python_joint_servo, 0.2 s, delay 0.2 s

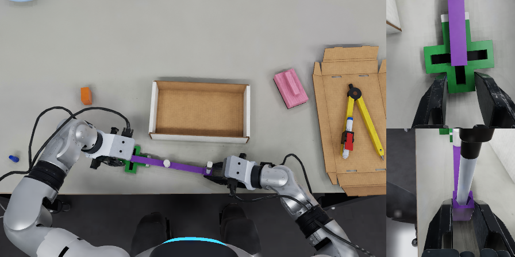R joints -12 -43 36 -7 22 6 47, 226 -27 19, 14 88 -45, 99 -15 0, 18. L joints -45 69 -57 11 -16 0 -72, 256 178 16, -8 -42 -90, -98 18 0, 26. Camera 60 6 938, 28 1 -96, 3 -100 0
right.servo_j([-0.209, -0.758, 0.627, -0.131, 0.392, 0.107, 0.820])
right.gripper.move(0.018)
left.servo_j([-0.787, 1.200, -0.999, 0.192, -0.281, -0.008, -1.260])
left.gripper.move(0.026)

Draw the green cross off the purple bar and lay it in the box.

right.servo_j([-0.210, -0.757, 0.628, -0.131, 0.390, 0.104, 0.819])
right.gripper.move(0.000)
left.servo_j([-0.802, 1.189, -1.001, 0.305, -0.280, -0.113, -1.309])
left.gripper.move(0.000)
